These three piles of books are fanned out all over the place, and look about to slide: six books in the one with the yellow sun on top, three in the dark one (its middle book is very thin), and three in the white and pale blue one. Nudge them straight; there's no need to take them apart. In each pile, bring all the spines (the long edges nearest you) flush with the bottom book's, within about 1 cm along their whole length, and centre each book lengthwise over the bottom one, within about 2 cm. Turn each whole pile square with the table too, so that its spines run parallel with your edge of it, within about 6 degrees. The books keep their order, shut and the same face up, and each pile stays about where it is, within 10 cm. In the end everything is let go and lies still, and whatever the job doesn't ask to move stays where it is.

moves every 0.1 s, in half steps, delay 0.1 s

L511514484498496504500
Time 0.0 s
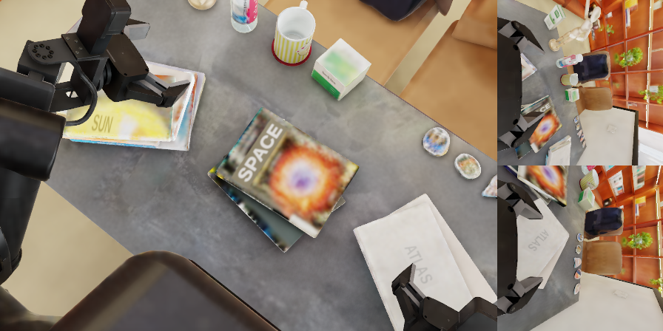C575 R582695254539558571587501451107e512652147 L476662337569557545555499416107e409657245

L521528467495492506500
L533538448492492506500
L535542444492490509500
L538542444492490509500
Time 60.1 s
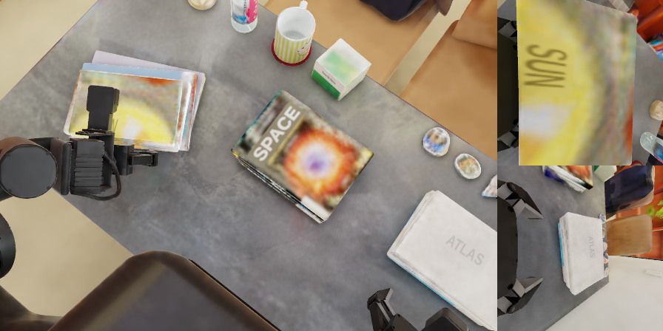C575 R575713240550573547570497429107e520648138 L439728318507593537599498487107e374629263

L424520492500520503500
L444512502502512503500
L473504520e498496501
L496500538
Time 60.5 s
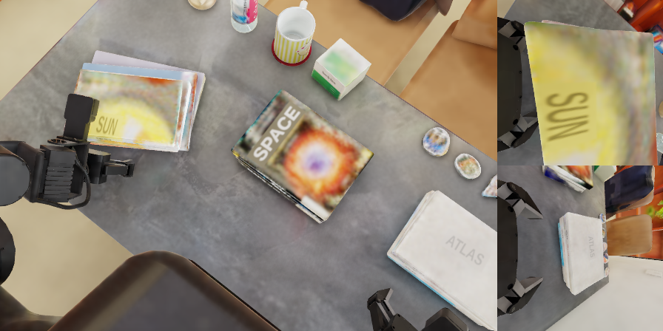C575 R575713240550573547570497429107e520648138 L429731316509593536597499477107e370622264

L501496552
L500496547
L501496542
L502492536
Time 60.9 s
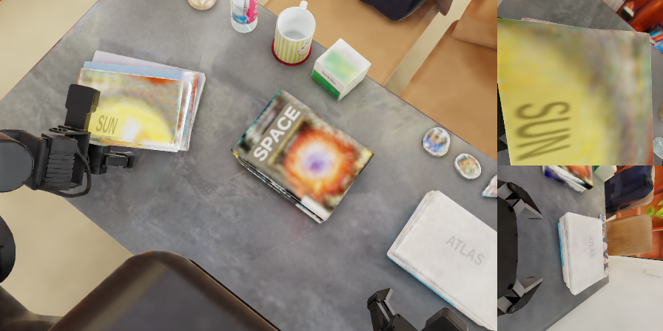C575 R575713240550573547570497429107e520648138 L429732321509593535597499477107e371624266

L503492530
L503494530
L504494532
L503492530
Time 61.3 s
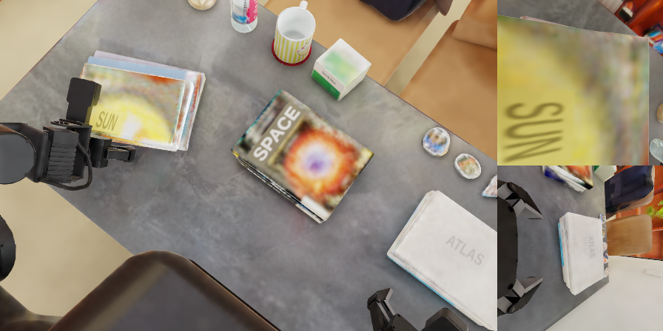C575 R575713240550573547570497429107e520648138 L429732324509593536597499477107e372624267

L504492529
L504492529
L504492529
L502494523
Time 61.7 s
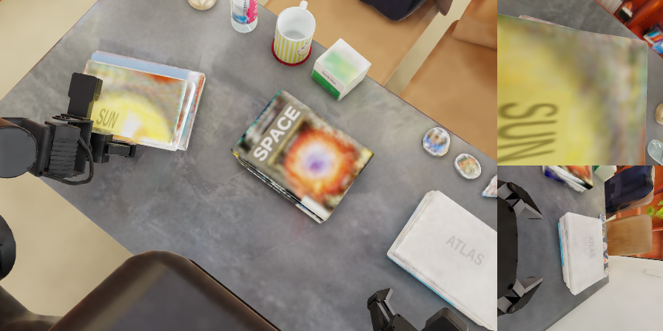C575 R575713240550573547570497429107e520648138 L429732326509593535597500477107e372625269

L503492520
L502492519
L502492519
L502492519
L502492519
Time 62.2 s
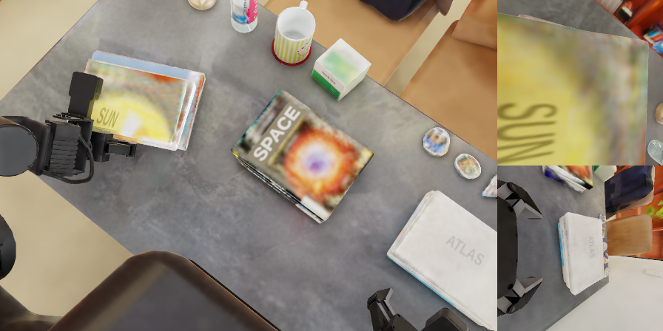C575 R575713240550573547570497429107e520648138 L429732326509593536597500477107e373625269

L501494514
L501494512
L500496510
L500498507
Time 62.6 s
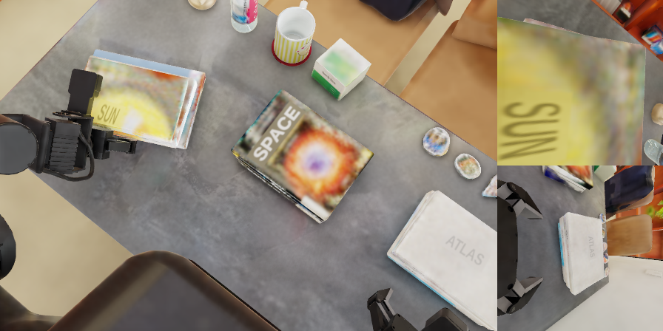C575 R575713240550573547570497429107e520648138 L430732328509593537597499477107e373625269

L501498504
hold
hold
L495500504500518500500
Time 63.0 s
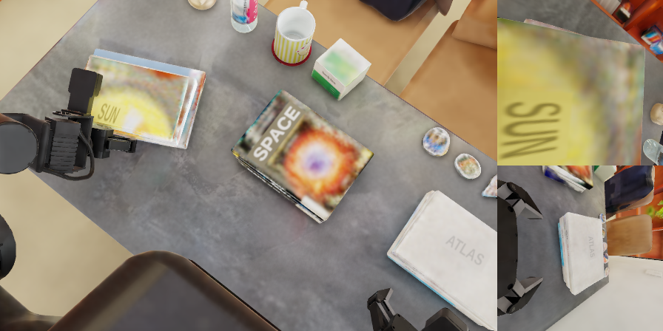C575 R575713240550573547570497429107e520648138 L430731328509593537597499477107e373625270

L492502506500534500500
L490504517500536503500
L491506529498530504500
L495504544500526503500
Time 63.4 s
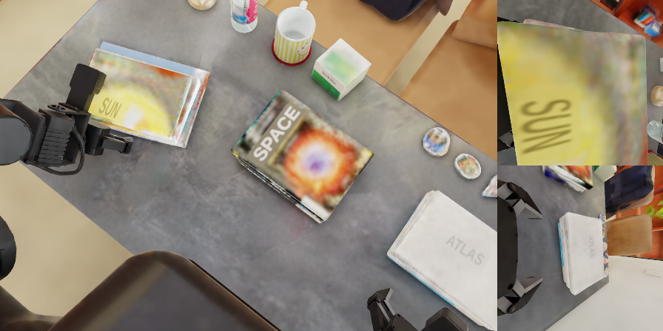C575 R575713240550573547570497429107e520648138 L429732331518593533590498456107e373620277

L499498556501524502500
L502498556501518502500
L503500555501514502500
L504500552501512502500
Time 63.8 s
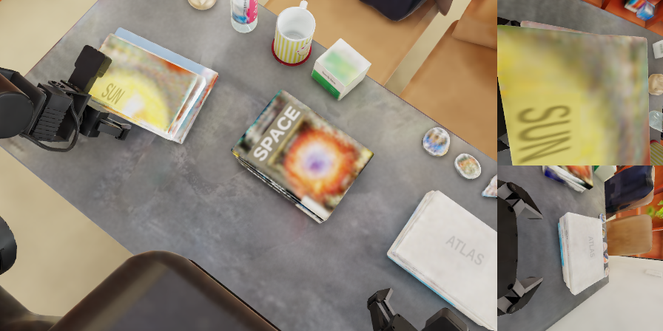C575 R575713240550573547570497429107e520648138 L429732341522593531583499445107e375619284

L504500552501512502500
L505498554500510500500
L505498554500510500500
L520500513502504499500
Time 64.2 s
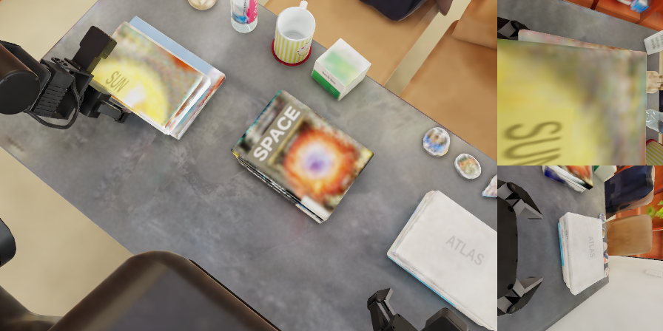C575 R575713240550573547570497429107e520648138 L430732350524593529578499438107e379621288

L530500477503496500500e500518483
L533504458e497520475
L533506461496496498500
L529506466
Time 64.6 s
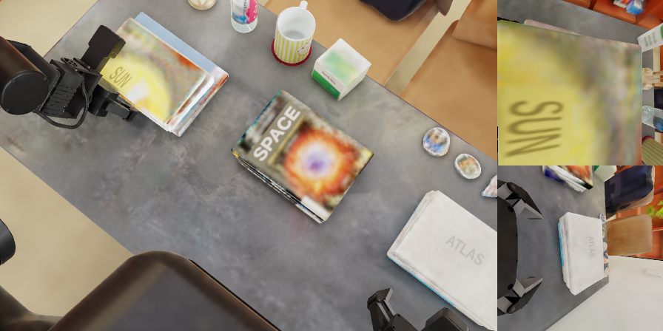C575 R575713240550573547570497429107e520648138 L434731350522592532579502439107e380623287

L531506467495498496500
L527506473
L521508474
L518506481
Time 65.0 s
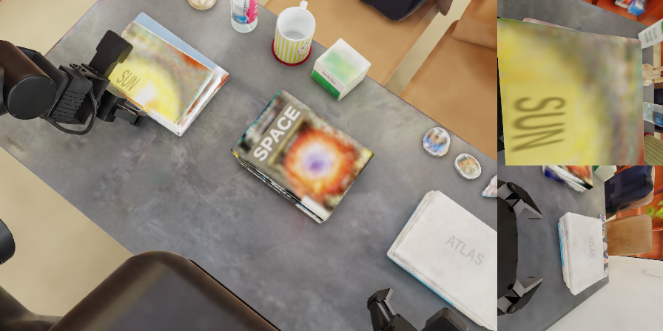C575 R575713240550573547570497429107e520648138 L438731347522592532580501440107e380625286

L516506488
L515506494
L515504496
L513504498
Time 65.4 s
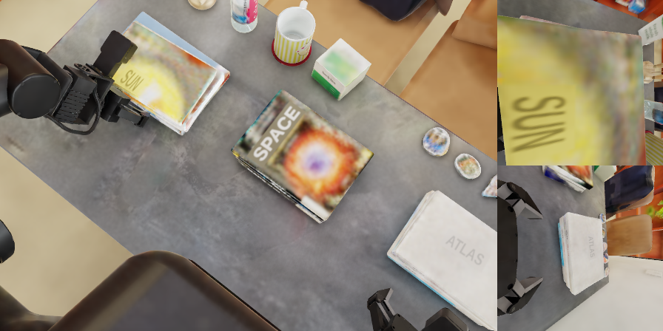C575 R575713240550573547570497429107e520648138 L440731347523592531580501440107e381626287

L512502499
L510502497
L506502495
L505504494
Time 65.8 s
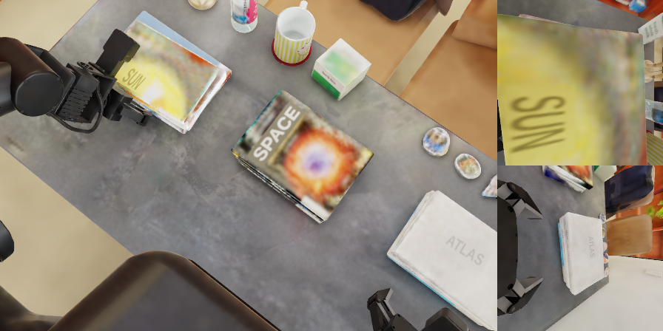C575 R575713240550573547570497429107e520648138 L440731348523592530580500440107e381626287

L505504494
L505504494
L505502494
L505502494
L505504494
L491494472502498496500
L477486452505498494500
L476468438512502489500
L476458428519502486500
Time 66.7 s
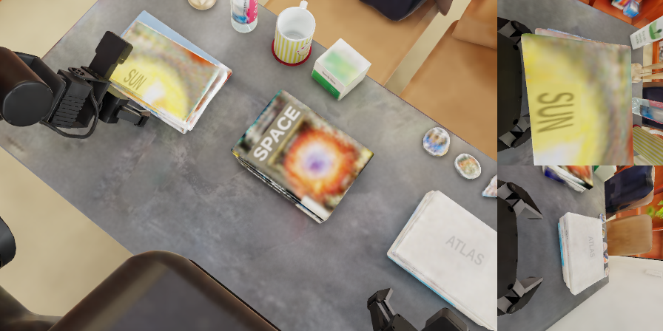C575 R575713240550573547570497429107e520648138 L440727346528589537581500441107e377622283

L480452423522502483500
L476454421520500483500
L475458426518500484500e464476397
L479460431518500484500e474484397
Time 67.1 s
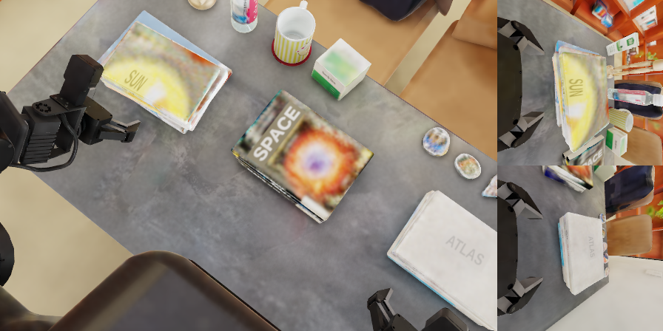C575 R575713240550573547570497429107e520648138 L440712335542573554579501438107e367613269

L481484454508496491500
L484506472
L492510486
L493510488
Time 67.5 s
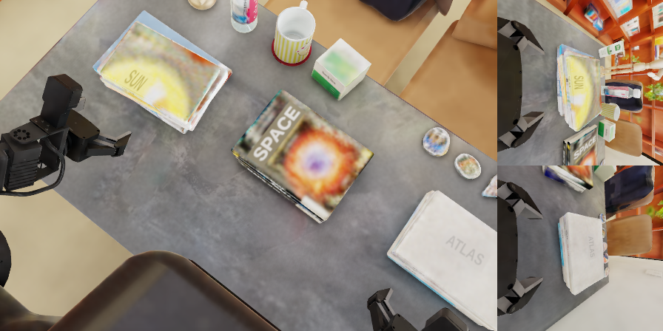C575 R575713240550573547570497429107e520648138 L438709331545568558579500439107e365612259

L493510488
L493510488
L494508489
L497506492
L498504497
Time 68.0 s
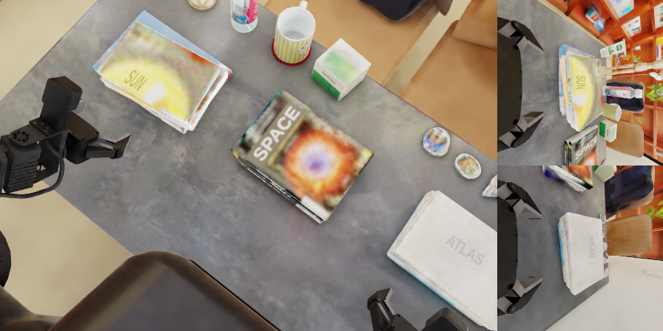C575 R575713240550573547570497429107e520648138 L437709330544569558580500439107e365612259

hold
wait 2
L519500496500492513500
L540498493499484526500
L568486491500484527500
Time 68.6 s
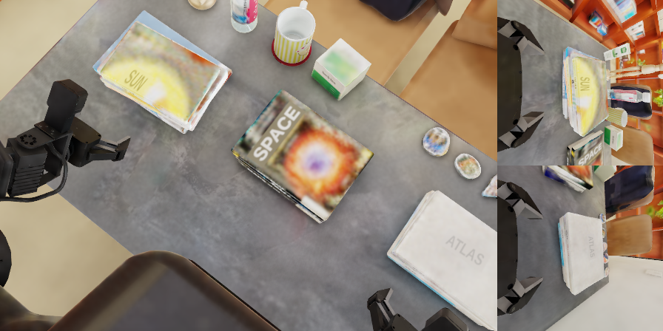C575 R575713240550573547570497429107e520648138 L437711329535573559583506444107e366614260

L569484496503484530500
L573484498504486529500
L576484501504488529500
L574484502504488529500
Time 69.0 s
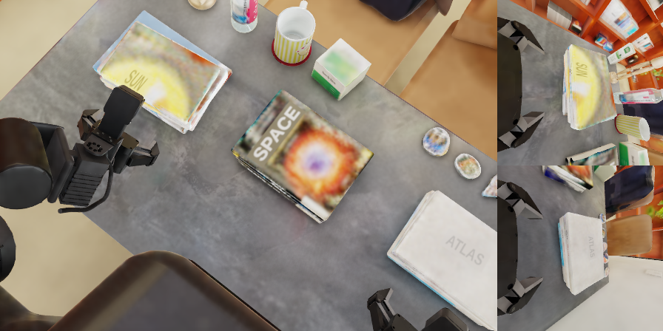C575 R575713240550573547570497429107e520648138 L447710326507578562585528455107e374627266

L575482504506488528500e604614502
L574486510506488528500e621612492
L576492511506488528500
L571498535506492525500
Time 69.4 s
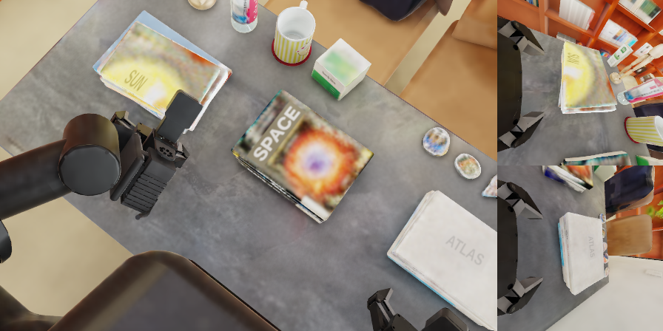C575 R575713240550573547570497429107e520648138 L457709325481574564578551463107e394647266

L569508549503490520500
L552510563504490515500e631538505
L546510565503494510500
L525504547502498506500
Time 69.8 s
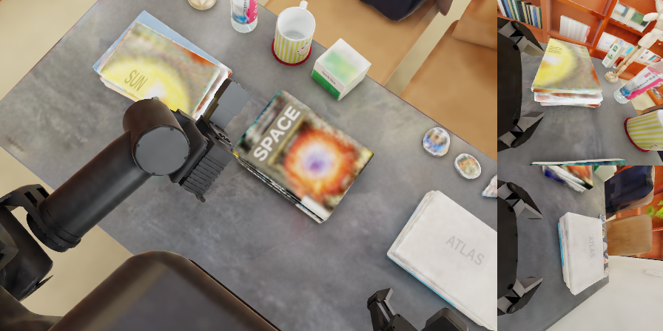C575 R575713240550573547570497429107e520648138 L467711334467569565570564469107e421660262

L503498528
L482498519
L468498521
L466498521e486498498
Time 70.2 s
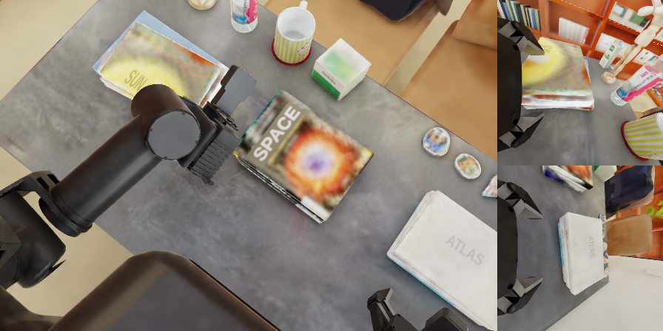C575 R575713240550573547570497429107e520648138 L468711340466568565570565469107e424660266

L469498518e489498496
L470496517
L473496517
L478496514
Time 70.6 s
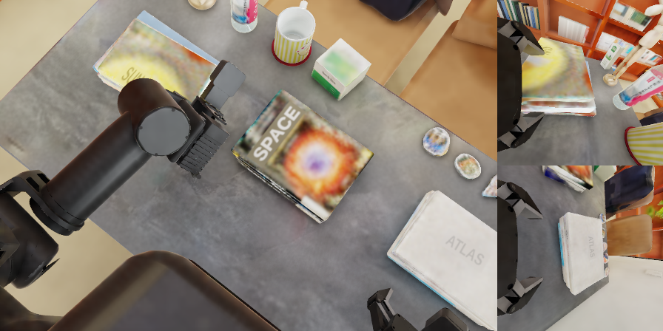C575 R575713240550573547570497429107e520648138 L464712342467569564570564468107e422660266

L480496513
L480496513
L478496514
L478496514
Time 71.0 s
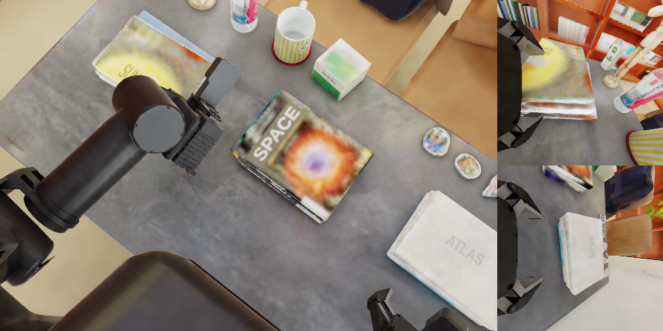C575 R575713240550573547570497429107e520648138 L462712343467569565570564468107e420659267

L478496514
L480496513
L483496510
L487496510
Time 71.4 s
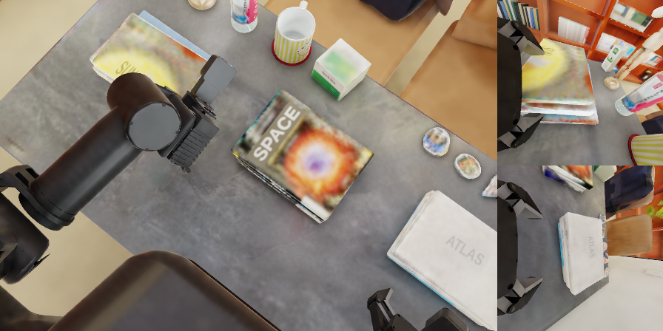C575 R575713240550573547570497429107e520648138 L460712344467569565570564468107e419659267

L489496508
L490496507
L489496508
L489496508
L492496506
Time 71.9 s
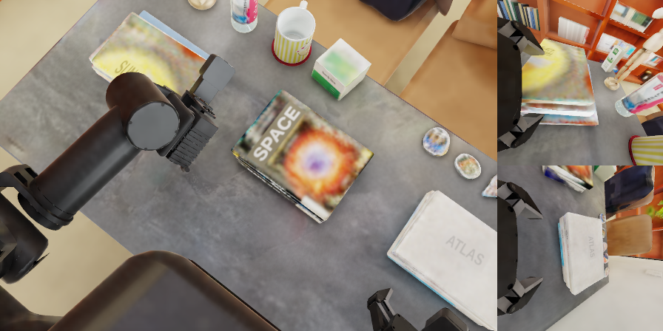C575 R575713240550573547570497429107e520648138 L460712344467569565570564468107e419659267

L494498505
L494498505
L501490482502498499500
L509482458502500496500
L491488442498502487500
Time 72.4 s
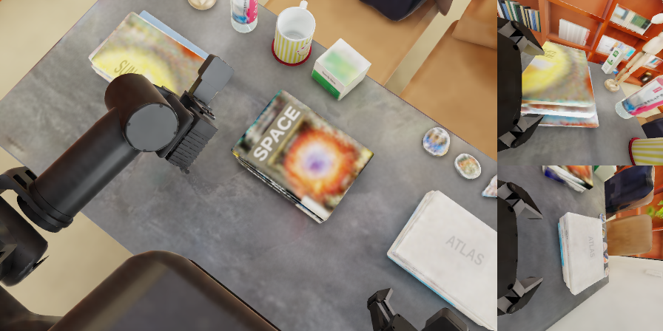C575 R575713240550573547570497429107e520648138 L459710343466568565570564470107e417659265

L466494438496504481500
L447496442497504482500
L447500455497508475500
L449502468493510468500
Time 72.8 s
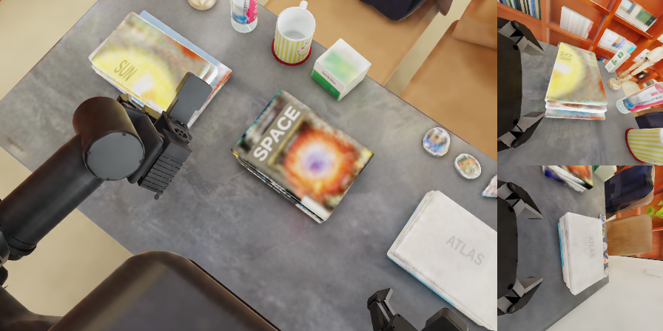C575 R575713240550573547570497429107e520648138 L455708332479573565578553466107e404655256

L445500483496512468500e383420470
L450504487496514468500
L453506490496514468500
L452508493497514470500
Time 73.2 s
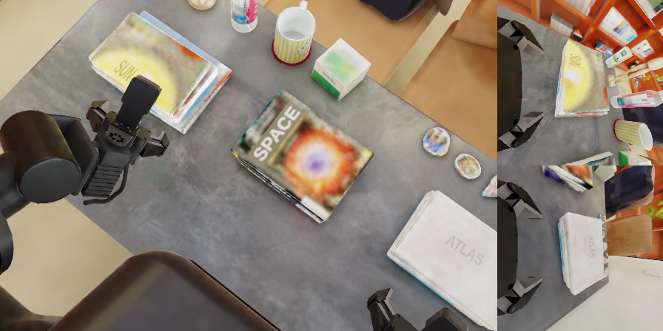C575 R575713240550573547570497429107e520648138 L448708330505577563586529458107e383640251

L455508493498514474500
L458510491499514478500
L466508495498510481500
L476508495498506491500
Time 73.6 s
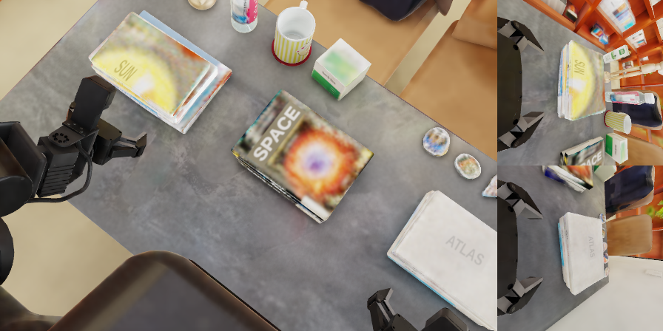C575 R575713240550573547570497429107e520648138 L442709330527574562585511449107e372627246

L483504498500504493500
L490500500500506490500
L486502501500506490500
L487502500500506490500
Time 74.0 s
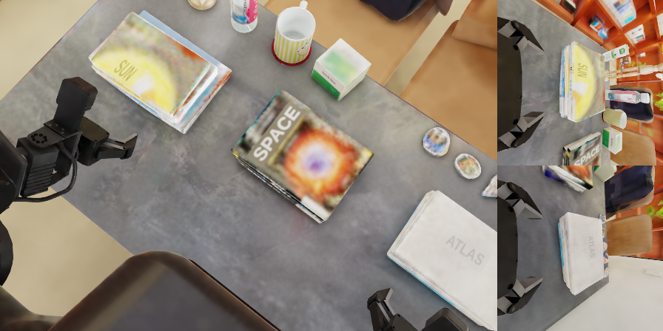C575 R575713240550573547570497429107e520648138 L439709330536571560583504445107e370623244

L486504498501506492500
L484504499501506492500
L489504498498502494500
L493502500
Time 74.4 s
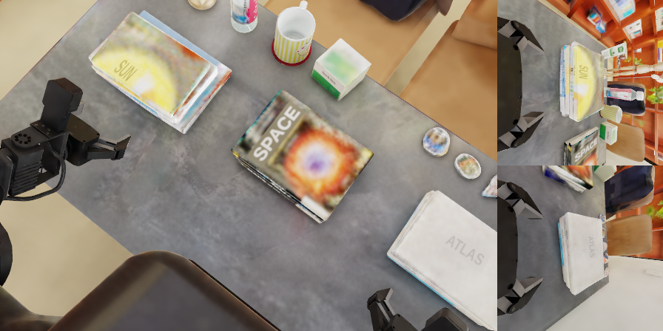C575 R575713240550573547570497429107e520648138 L437710330542569559581500442107e369622243

hold
hold
hold
hold
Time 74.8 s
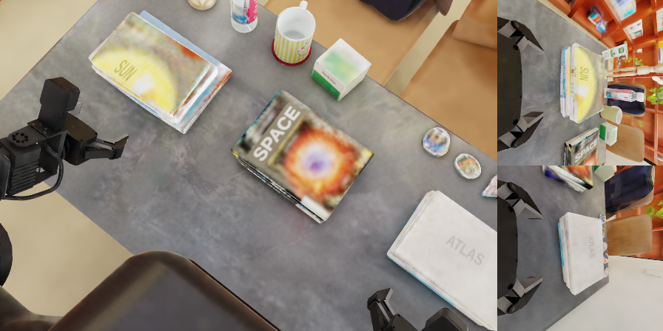C575 R575713240550573547570497429107e520648138 L436710330542569559581499442107e369621243

hold
hold
hold
hold
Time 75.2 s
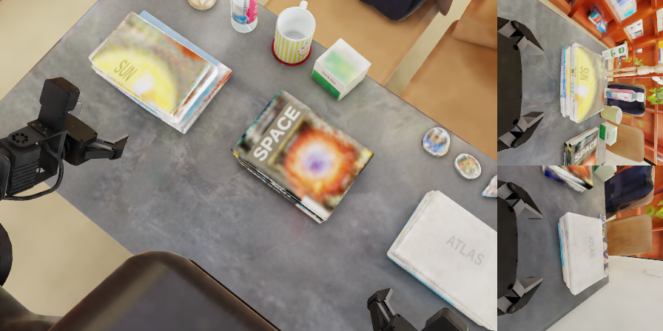C575 R575713240550573547570497429107e520648138 L436710330542569558581499442107e369621243

hold
hold
hold
hold
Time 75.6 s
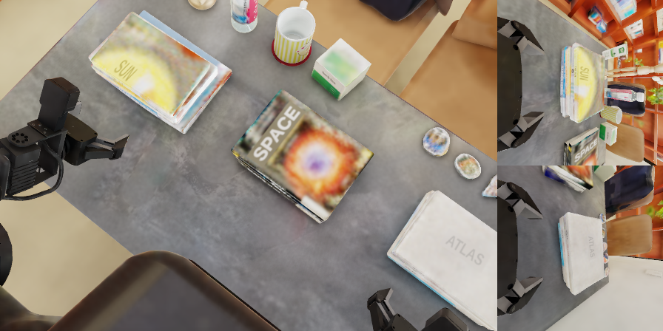C575 R575713240550573547570497429107e520648138 L436710330542569558581499442107e369621243

hold
hold
hold
hold
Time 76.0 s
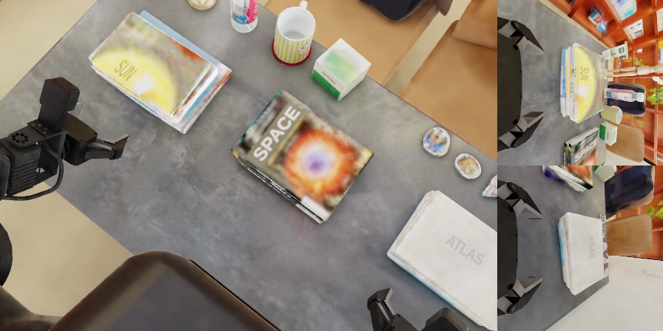C575 R575713240550573547570497429107e520648138 L436710330542569558581499442107e369621243

done
